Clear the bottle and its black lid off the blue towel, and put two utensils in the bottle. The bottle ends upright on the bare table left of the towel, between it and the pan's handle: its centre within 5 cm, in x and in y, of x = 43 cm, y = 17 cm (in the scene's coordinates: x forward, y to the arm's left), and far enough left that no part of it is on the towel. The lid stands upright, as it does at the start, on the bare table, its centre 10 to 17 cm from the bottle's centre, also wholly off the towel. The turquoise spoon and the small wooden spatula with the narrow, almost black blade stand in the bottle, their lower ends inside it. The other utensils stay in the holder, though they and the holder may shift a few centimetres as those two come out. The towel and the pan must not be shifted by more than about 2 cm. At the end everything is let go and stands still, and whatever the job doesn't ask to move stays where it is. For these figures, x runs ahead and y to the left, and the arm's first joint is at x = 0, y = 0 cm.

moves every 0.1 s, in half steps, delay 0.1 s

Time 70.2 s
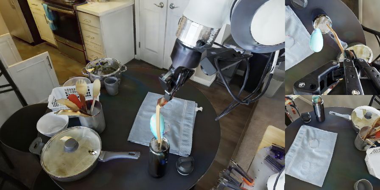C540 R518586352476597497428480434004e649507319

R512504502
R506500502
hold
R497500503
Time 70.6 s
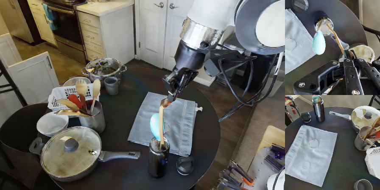C540 R521587352476597497426480435004e651507318

R494500504
R494502504
R494502504
R494502504
R495502502
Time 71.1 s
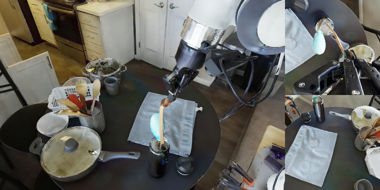C540 R521586352476597497427480435004e651507318

R497502503
R497502503
hold
hold
hold
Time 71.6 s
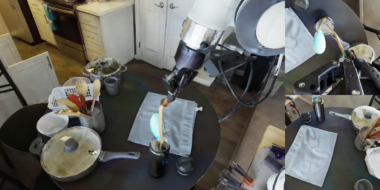C540 R520587352476597498427480435004e651507318

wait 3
R500502500502500505495
R501506503503500510495
R506510502504500512495
R513516500506500513495
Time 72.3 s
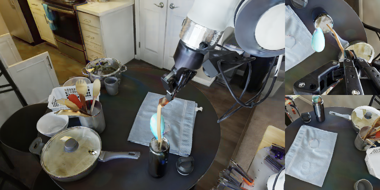C540 R519587353474596499427479435004e651507318

R518534498505498510495
R519550494502498507495
R518568492
R515580493
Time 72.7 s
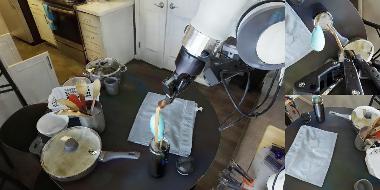C540 R520593353470595501427477435004e652508317

R513592494501498504495
R510600497
R510582497
R510584497501496503495
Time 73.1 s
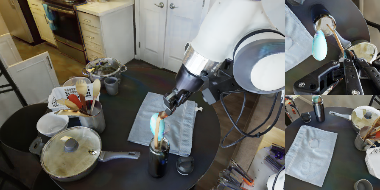C540 R520605353468595502427477435004e649507318

R509586499502496505495
R509578499502496505495
R510586497501496504495
R510592497501496504495
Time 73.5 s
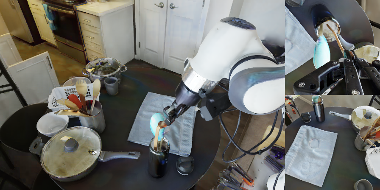C540 R521617353467594504428477435004e643506319

R507582498
R508588496501496504495
R505584493
R505580491501496504495
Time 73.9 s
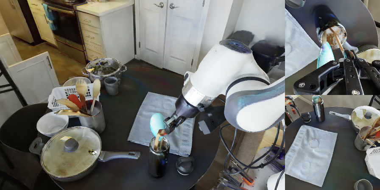C540 R521627353465593505428477434004e636505321

R505572493
R504560495
R505548498
R505538498501498503495
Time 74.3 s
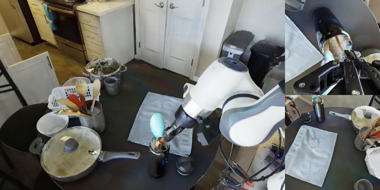C540 R521637353464593506429476434004e627505323

R505526498
R506522496
R508522496
R508522496
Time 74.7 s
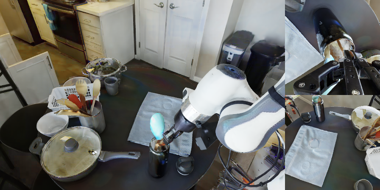C540 R521641353463593506429476434004e622505324

R510524497
R510524497
R510518497
R508512496
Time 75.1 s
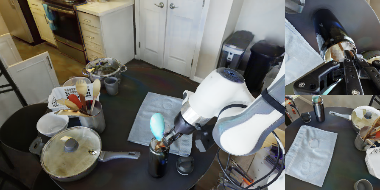C540 R521644353463593506429476434004e619505325

R507506498
R507504498
R506502500499498502531
R507502498499498502531
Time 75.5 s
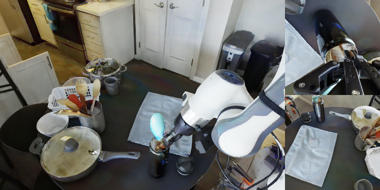C540 R521644353463593506429476434005e618505326

R507502498500498500529
R506502496500498500520
R505500498500498500511
R503500497
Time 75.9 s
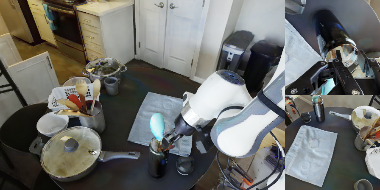C540 R522645353463593506430476433034e618505326

hold
hold
hold
hold
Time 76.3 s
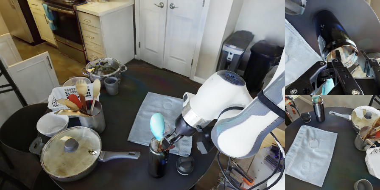C540 R522645352462593506430476433035e618505326

hold
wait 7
R509480499
R518458498
R529428496500502500509
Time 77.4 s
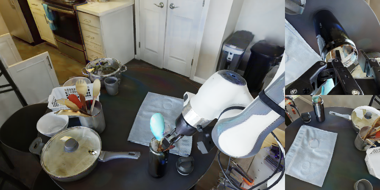C540 R522644352462592506430476432035e620505326

R540404495498502499509
R546380491498504499534
R550366486500504500527
R548376485501504498540
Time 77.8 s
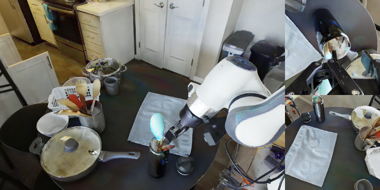C540 R524632351461592505431475432052e635505321

R545394487503504499531
R538436495503506497522
R529470502504506495513
R523496506503506492500
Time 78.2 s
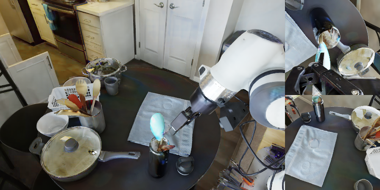C540 R528615348459591503433472431086e656509314

R516508510503506491500
R511512510503508491500
R510510512503508492500
R507508511502506494500
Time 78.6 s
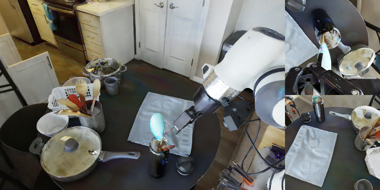C540 R530615348460592505431474432088e658510312

R504506508
R501504504
R497502501
R496500501
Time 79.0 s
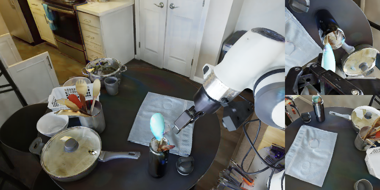C540 R531616349462592506430475433088e658510311

R496498501
R496496501
R496496501
R496496501
R496498501
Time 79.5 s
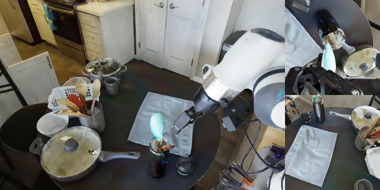C540 R531616349462592506430475433088e658510311

hold
hold
hold
hold
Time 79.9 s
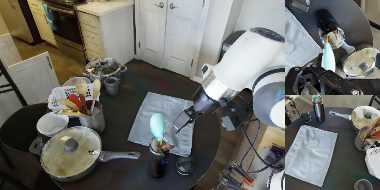C540 R531616349462592506430475433088e657510311

hold
hold
hold
hold
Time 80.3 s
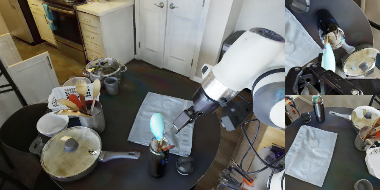C540 R531616349462592506430475433088e657510312

hold
hold
hold
hold
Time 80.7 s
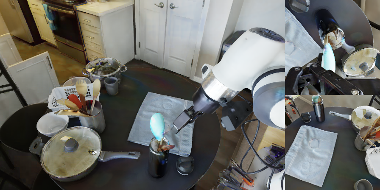C540 R531616349462592506430475433088e657510312

hold
hold
hold
hold
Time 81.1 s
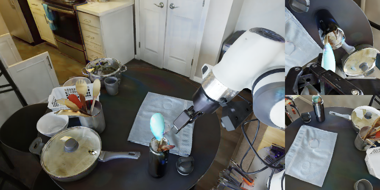C540 R531616349462592506430475433088e657510312

done
